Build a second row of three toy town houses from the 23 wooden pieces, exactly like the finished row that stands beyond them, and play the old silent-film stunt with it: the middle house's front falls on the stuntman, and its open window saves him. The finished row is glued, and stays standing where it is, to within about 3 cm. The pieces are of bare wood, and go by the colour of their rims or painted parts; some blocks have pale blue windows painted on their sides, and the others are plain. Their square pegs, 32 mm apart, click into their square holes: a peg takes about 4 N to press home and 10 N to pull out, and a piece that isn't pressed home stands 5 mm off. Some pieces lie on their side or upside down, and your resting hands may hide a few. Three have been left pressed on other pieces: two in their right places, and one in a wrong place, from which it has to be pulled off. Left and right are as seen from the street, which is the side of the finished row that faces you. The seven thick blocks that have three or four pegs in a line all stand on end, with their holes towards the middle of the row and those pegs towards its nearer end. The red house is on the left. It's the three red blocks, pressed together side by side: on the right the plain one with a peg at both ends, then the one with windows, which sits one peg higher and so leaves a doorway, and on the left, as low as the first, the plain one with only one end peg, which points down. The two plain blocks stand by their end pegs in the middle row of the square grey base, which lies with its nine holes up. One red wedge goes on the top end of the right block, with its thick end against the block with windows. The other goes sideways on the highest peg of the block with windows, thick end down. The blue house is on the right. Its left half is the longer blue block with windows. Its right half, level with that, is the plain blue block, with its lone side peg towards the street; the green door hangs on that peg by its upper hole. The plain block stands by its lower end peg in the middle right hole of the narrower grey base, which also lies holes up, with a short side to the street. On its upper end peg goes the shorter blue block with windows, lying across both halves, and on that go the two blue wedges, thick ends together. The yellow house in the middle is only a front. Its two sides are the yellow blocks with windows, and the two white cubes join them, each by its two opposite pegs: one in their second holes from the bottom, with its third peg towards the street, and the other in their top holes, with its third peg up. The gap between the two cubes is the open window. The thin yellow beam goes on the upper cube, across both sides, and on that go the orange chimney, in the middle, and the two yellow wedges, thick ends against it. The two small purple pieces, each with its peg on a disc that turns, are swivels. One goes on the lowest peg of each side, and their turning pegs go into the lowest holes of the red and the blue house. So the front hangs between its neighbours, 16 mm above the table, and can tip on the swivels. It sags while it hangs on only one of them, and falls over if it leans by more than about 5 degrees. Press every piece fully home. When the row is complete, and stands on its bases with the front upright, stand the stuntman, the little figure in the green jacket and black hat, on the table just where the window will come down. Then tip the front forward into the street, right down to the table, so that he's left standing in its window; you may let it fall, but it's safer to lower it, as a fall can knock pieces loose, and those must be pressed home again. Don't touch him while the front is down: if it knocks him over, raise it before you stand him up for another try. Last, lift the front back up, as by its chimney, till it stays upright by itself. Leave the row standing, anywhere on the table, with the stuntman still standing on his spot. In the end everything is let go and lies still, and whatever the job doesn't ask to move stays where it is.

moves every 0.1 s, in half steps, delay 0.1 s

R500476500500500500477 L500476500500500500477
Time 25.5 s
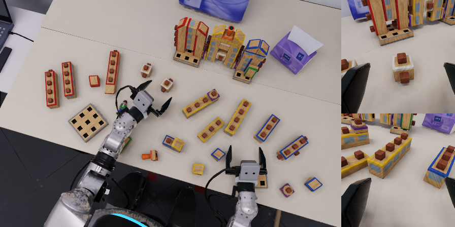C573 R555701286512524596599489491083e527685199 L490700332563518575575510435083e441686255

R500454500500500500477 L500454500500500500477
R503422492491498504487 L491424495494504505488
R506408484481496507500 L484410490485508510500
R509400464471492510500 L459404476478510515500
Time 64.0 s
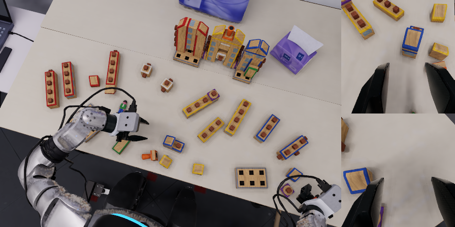C573 R605701252551573545567499426054e547672206 L480688294578562496491505400040e413665264

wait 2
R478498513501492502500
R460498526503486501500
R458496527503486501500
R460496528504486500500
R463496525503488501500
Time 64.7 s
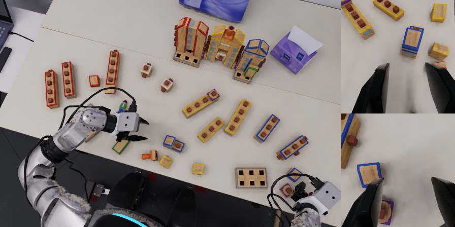C573 R601700254549573548571498430054e546673206 L480688294578562496491505400040e413665264

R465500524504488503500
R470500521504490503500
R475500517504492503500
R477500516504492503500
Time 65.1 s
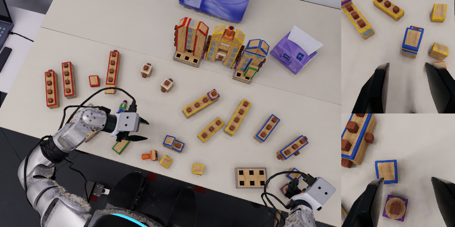C573 R596700257547572552575499434054e545674206 L480688294578562496491505400040e413665264

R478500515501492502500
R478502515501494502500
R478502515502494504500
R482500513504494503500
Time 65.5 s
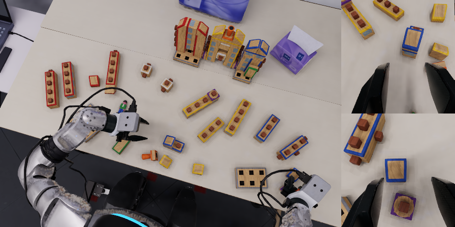C573 R593700259545572553577499436054e545675206 L480688294578562496491505400040e413665264

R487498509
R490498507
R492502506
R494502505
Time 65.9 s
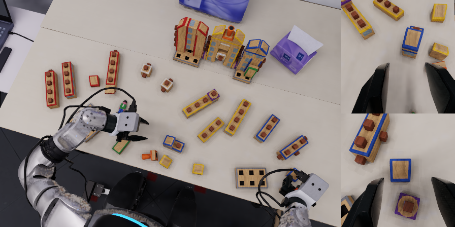C573 R592699260544571554578499438054e544675206 L480688294578562496491505400040e413665264

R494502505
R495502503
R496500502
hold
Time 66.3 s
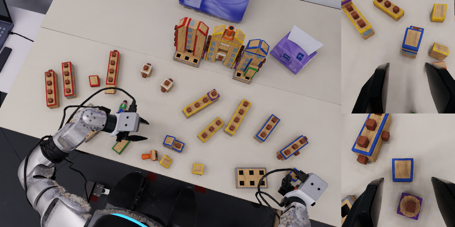C573 R592700260543572555578500438054e544675206 L480688294578562496491505400040e413665264

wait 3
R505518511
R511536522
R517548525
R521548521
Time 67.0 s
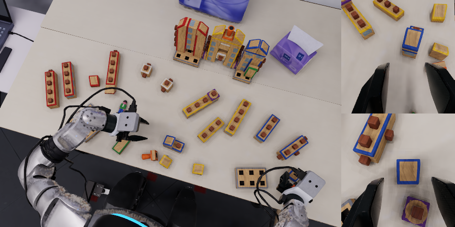C573 R592703263542572556579502439054e544676207 L480688294578562496491505400040e413665264

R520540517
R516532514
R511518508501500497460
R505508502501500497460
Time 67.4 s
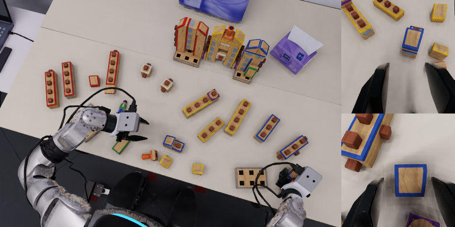C573 R594710266542572556579502438047e544676209 L480688294578562496491505400040e413665264

R503500501499500498460
R504502498497500499470
R504500498499500498470
R504500498499500498470
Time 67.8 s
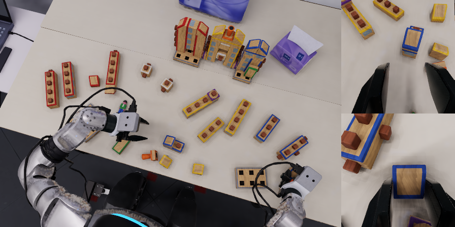C573 R594711266542571556579502438031e544676210 L480688294578562496491505400040e413665264

R502492499
R502484499
R502472499
R503460501
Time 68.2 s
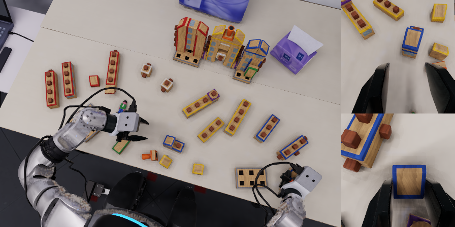C573 R594710266542572556579502439031e544675210 L480688294578562496491505400040e413665264

R487454506502488499490
R469454510502478499490
R446464517502464499490
R426478521501458502490
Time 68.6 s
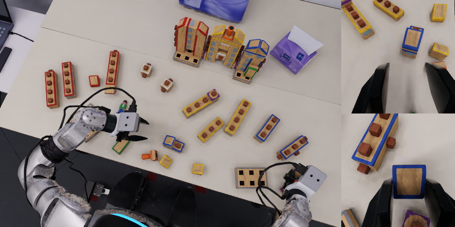C573 R592703266539571558583500444031e546674208 L480688294578562496491505400040e413665264

R418484523501454502490
R414486524502454504490
R414488524501454502490
R411488523501454502490
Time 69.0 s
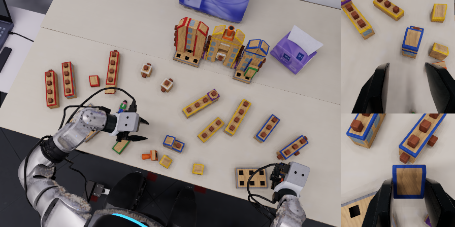C573 R579700270522572566595500468031e547672204 L480688294578562496491505400040e413665264

R413488523503454501490
R413488523503454501490
R414490520501456502490
R413490518501456502490
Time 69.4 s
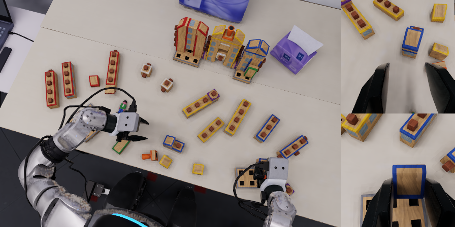C573 R564698273503572570600501495031e548671202 L480688294578562496491505400040e413665264

R412488521502456504490
R414488520502454504490
R413490518501454502490
R415492517501456502490
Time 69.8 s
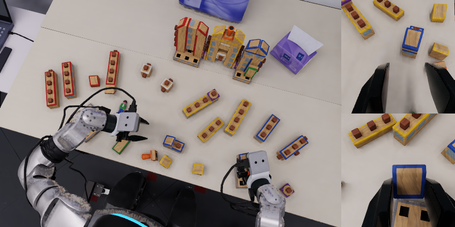C573 R549697277483571568597501523031e549669204 L480688294578562496491505400040e413665264

R415492517501456502490
R418492515501456502490
R418492514501456502490
R420492515500456500490
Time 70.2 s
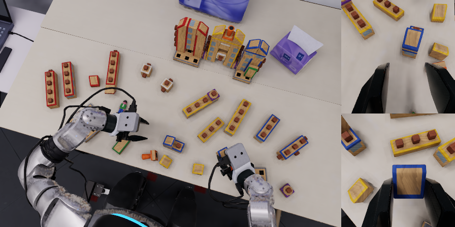C573 R533695280464571561587503549031e551667209 L480688294578562496491505400040e413665264

R418492515500456500490
R420496515500456500490
R422498514498458501490
R429498515498460501490
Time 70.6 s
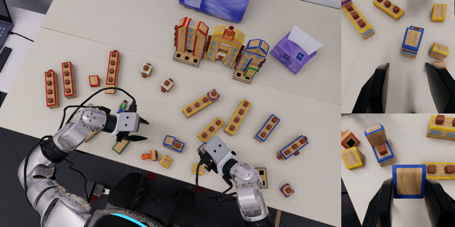C573 R518693283448570549570502571031e551665217 L480688294578562496491505400040e413665264

R453500509498474501490
R464502509500478500490
R464500509501478502490
R461496512503478501490
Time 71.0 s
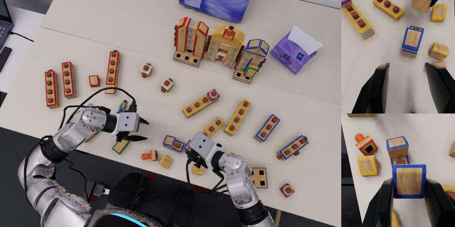C573 R509694284440571537555503583031e549665224 L480688294578562496491505400040e413665264

R469498510501484502490
R478502511501488502490
R487506509503490501490
R489508510503490501490
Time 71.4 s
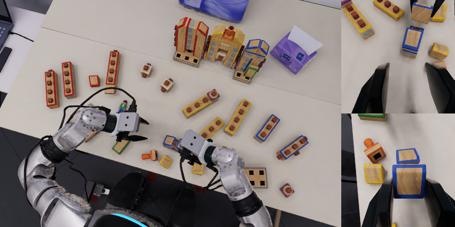C573 R503694285436571530546504589031e547664228 L480688294578562496491505400040e413665264

R489506510503492501490
R489504510503492501490
R488504508503492501490
R491502509503494501490
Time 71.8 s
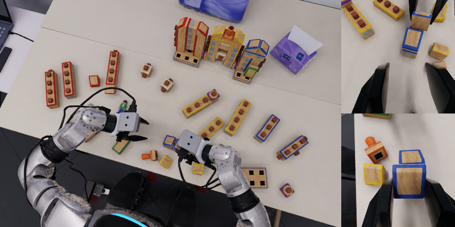C573 R501697285434571527541504591031e546665229 L480688294578562496491505400040e413665264

R495498509
R500494509
R499492507
R499490507
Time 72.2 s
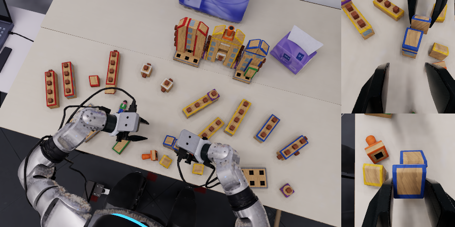C573 R501698285434571525539504592031e546665230 L480688294578562496491505400040e413665264

R499490507
R499492507
R500494504
R501496502
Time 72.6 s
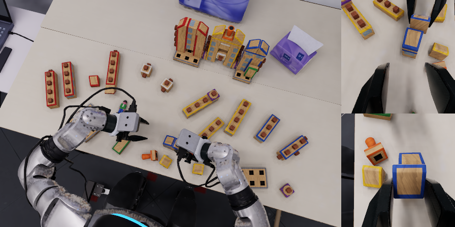C573 R500697286434570526539503592031e546665230 L480688294578562496491505400040e413665264

hold
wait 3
R505504502501500497490
R509506505502500495490
R509508505
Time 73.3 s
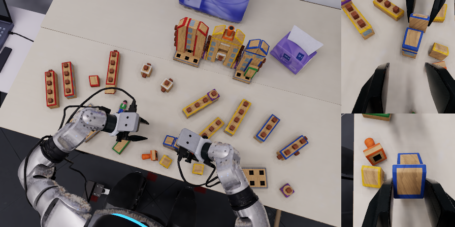C573 R501697286434570526539503592031e546665230 L480688294578562496491505400040e413665264

R505510502
R500510500
R498510501
R496512502
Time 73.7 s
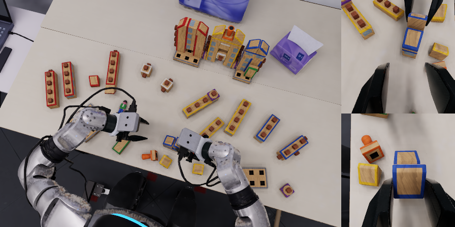C573 R501698287435571527539501592031e546665231 L480688294578562496491505400040e413665264

R496512500
R497512499
R499514498
R501514497497500499490
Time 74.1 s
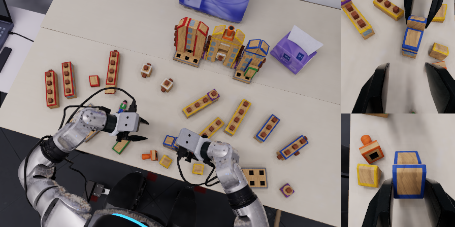C573 R501699287435571527539501592031e545665231 L480688294578562496491505400040e413665264

R501514497
R500514496
R500512496
R500510496
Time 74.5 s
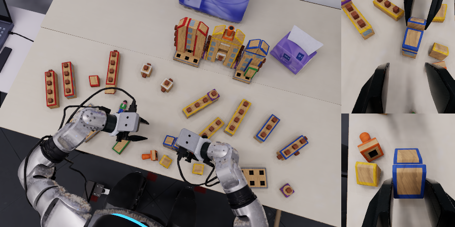C573 R501700287435571526539502592031e545666231 L480688294578562496491505400040e413665264

R501508497
R501508497
R501508497
R501506497
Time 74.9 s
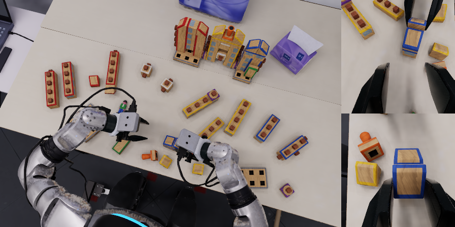C573 R501700286435571526539502592031e545666231 L480688294578562496491505400040e413665264

hold
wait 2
R501506497497502499490
R503512496
R505514496
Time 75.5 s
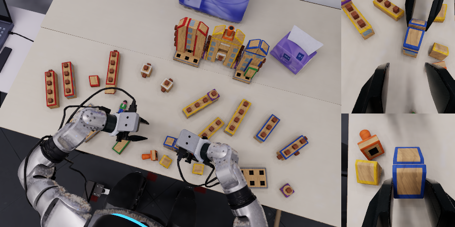C573 R501701286435572526539503592031e545666230 L480688294578562496491505400040e413665264

R505516496
R505518493495502498490
R507522492494502496490
R506522490492502497490
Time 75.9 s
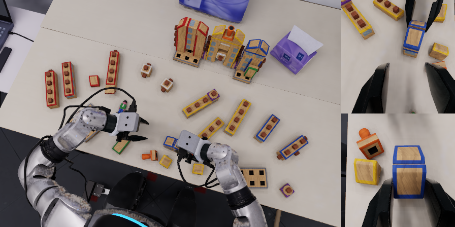C573 R501702286435571526539502592031e545667230 L480688294578562496491505400040e413665264

R508522489492502497490
R508524489491504495490
R509528487491504495490
R500500500500500500490
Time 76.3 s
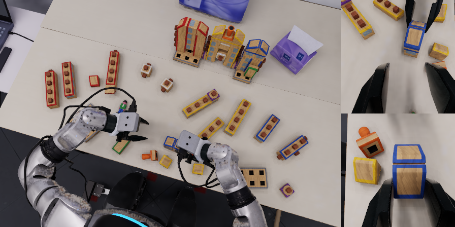C573 R501703286435571526539502592031e545667230 L480688294578562496491505400040e413665264

R500500500
hold
R501504497
R501504497497502499519 L502498499506508499500
R501504497497502499519 L504498498511514499500
R501504497498500501516 L509498496520522499500
R498496501 L512500497525526501500
R499496503 L517498494530532501500
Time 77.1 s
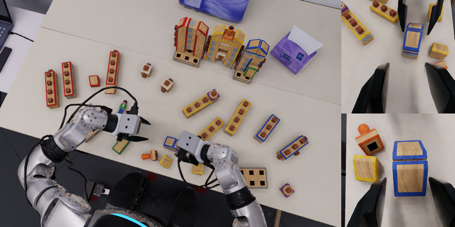C573 R502704285435572525540503592048e545667230 L482688293579561493483512402040e413665265

L517498494530534503500
R506486499 L518498491530534503500
R512474497 L518500491530534503500
R522454491 L520500490530534503516
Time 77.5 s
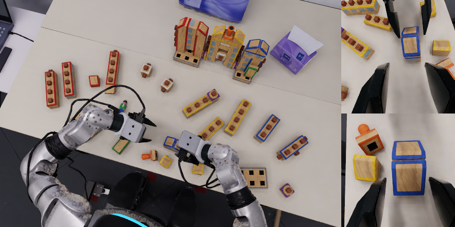C573 R503703285436572525539503592048e545666229 L485687292577563489463529411040e415664267

R527440487 L522500491530534503516
R518456491 L522500491530536501508
R503476496 L522500489530536501500
R497492499 L522500489530536501500
